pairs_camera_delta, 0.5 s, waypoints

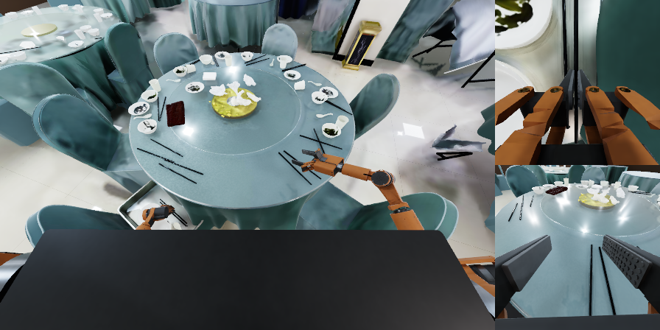R 237 -41 795, -62 -26 74, 70 -61 37, 71. L -486 299 1088, -7 22 97, 59 -78 22, 5. Base. Camera 823, 1 -54 -84

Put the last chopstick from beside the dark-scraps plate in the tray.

R: position x=+0 y=+0 z=+0 rotation rx=+0.0 ry=+0.0 rz=+0.0 grip=+2 | L: position x=+0 y=+7 z=+12 grip=-5 | base forward=+0 left=+0 turn_left=+0.0
